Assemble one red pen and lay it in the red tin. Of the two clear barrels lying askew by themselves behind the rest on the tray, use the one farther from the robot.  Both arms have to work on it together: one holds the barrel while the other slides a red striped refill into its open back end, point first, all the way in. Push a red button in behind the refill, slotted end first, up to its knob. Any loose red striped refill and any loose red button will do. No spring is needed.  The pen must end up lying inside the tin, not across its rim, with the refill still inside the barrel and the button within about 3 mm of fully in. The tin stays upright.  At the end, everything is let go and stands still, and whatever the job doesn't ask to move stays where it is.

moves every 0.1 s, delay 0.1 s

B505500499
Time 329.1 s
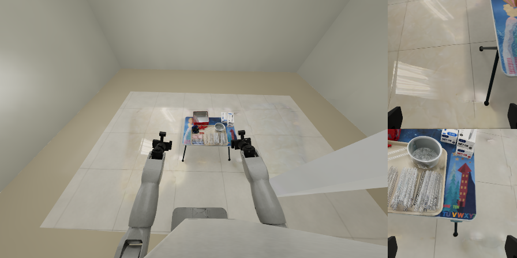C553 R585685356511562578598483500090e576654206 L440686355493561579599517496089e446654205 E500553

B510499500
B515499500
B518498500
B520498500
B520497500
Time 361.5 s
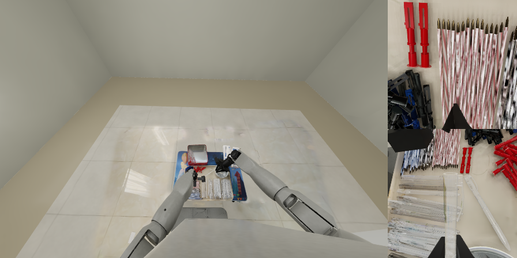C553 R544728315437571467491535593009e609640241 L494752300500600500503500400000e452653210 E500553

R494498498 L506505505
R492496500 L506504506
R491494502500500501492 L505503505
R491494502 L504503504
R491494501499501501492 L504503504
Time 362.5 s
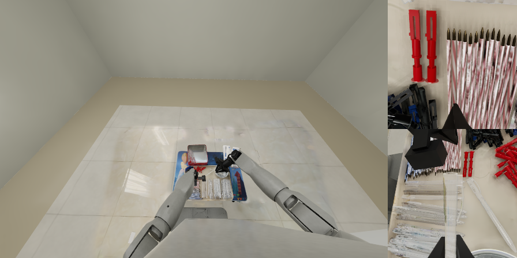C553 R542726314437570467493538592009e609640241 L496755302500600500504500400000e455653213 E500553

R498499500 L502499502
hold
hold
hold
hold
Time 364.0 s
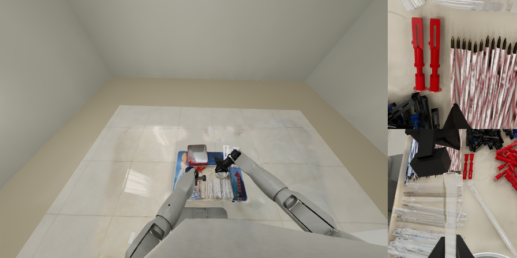C553 R541726314436570467493538592009e609640241 L497757302501600500504500400000e457653214 E500553

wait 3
L500501501
hold
L500502501
L500503500
L500503501
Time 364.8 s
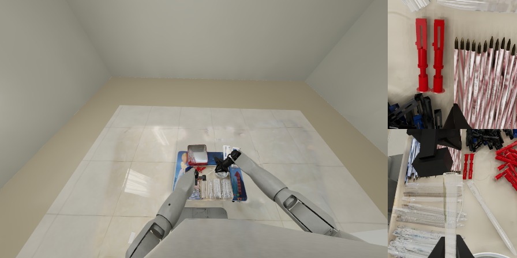C553 R541726314436570467493538592009e609640241 L497757303501600500504500400000e457653215 E500553

L501502502
L501502502
L501502501
L500497500
L500493499
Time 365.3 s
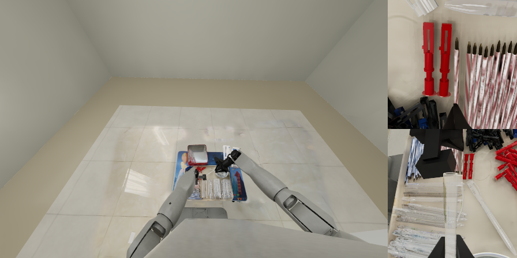C553 R541726314436570467493538592009e609640241 L498757304501600500504500400000e457653216 E500553

L498494496
L497495496
L495503494499500501514
L495508496499500502508
L497509498499500501507
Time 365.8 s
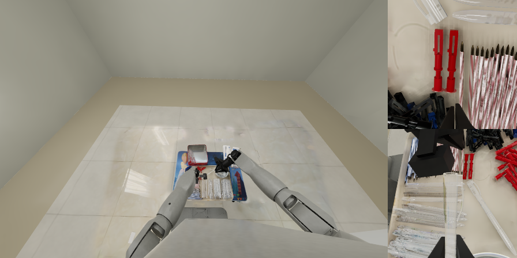C553 R541726314436570467493538592009e609640241 L498755304502600500503500400009e457653215 E500553

L499505499
hold
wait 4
L500501501
L500503502
L500503502
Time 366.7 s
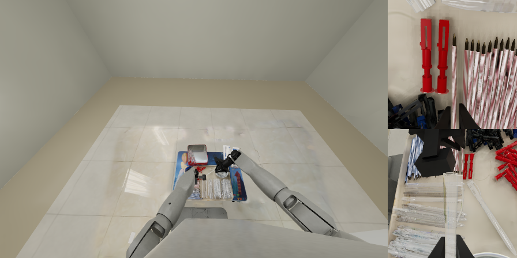C553 R541726314436570467493538592009e609640241 L497757304501600500504500400007e457653216 E500553

L500503500
L500504499
L500505498
L500504498500501500495
L499504497500501500495
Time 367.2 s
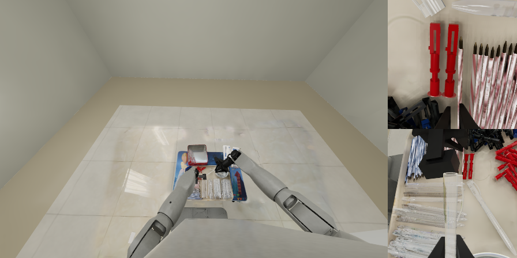C553 R541726314436570467493538592009e609640241 L498757305501600500503500400001e458653217 E500553

L498503497
L498503497
L498502498
L499501498
L499501498
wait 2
L500498499
L501495499
L500494499500500500506
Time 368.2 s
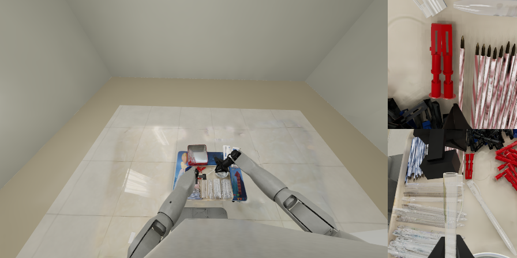C553 R541726314436570467493538592009e609640241 L498757305501600500503500400000e458653217 E500553

L499495500500499501506
L498497500500499501508
L499499499500500501507
L499499500500500501505
L498500500
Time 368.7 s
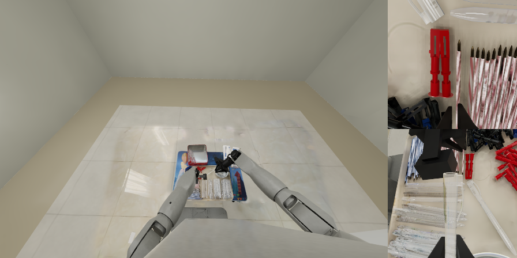C553 R541726314436570467493538592009e609640241 L499756305501600500503500400005e458653217 E500553

L497500500
L498499501
L498502500
L499503499
L500502499
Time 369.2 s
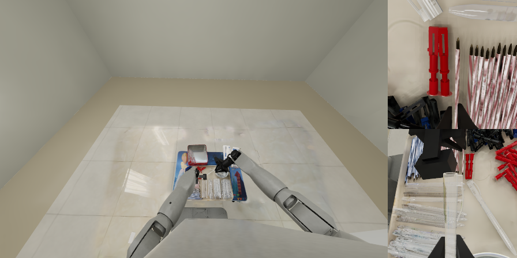C553 R541726314436570467493538592009e609640241 L498756305501600500503500400005e458653216 E500553

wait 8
L500502499
L500503499
L500503499
L500502499
L500502500
L500503499
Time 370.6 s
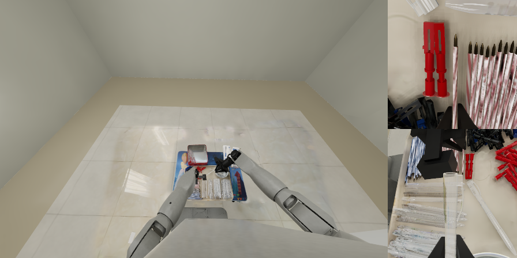C553 R541726314436570467493538592009e609640241 L497758304500600500503500400005e458653217 E500553

L500503499
L501502500
L501502500
L500502500
L500502500
L500502500
L501502500
L501502500
L500502500
L500502500
L501502500
L500502500
L500502500
L500502500
L500502500
L500502500501500499495
L500502500501500499495
L501502497
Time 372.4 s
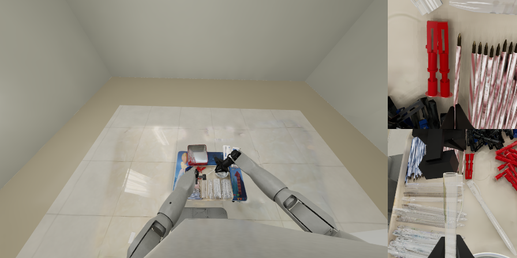C553 R541726314436570467493538592009e609640241 L497758305500600501503501400002e458653217 E500553

L501502497
L501502497
L501502498499500500507
L501502497
L501502497
L500502498
L500502498
L500502498
L500502498
L500502498
L500502498
L500502498
L500502498
L500502498
L500502498
L500502498
L500501498
L500499497
L500498497
L500497498
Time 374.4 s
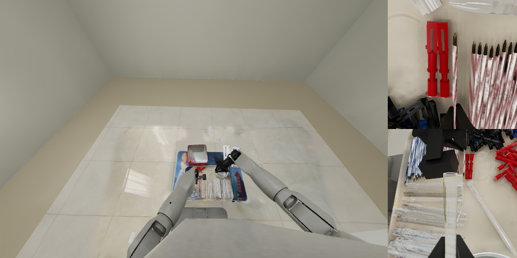C553 R541726314436570467493538592009e609640241 L497758304500600500504500400002e458653216 E500553

L500496498
L500495499
L501495500
L499497501
L498498502
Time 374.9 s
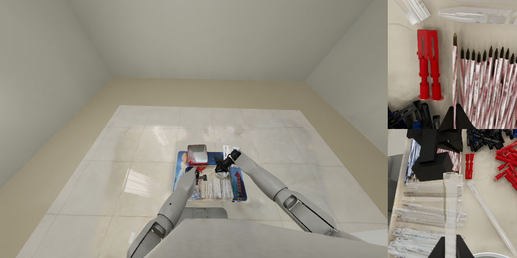C553 R541726314436570467493538592009e609640241 L499757303501600500503500400002e458653215 E500553

L498499501
L498499502
L498498501
L498499501
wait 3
L500476501
L500453501501500500500
